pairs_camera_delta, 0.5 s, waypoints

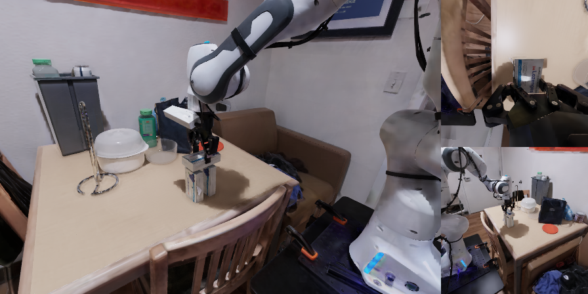R -65 35 702, -6 90 43, -68 -35 64, 60. Camera 481, 6 -91 -42

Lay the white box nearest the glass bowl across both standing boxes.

position x=-2 y=+10 z=+4 rotation rx=-0.6 ry=+0.1 rz=+0.2 grip=-1
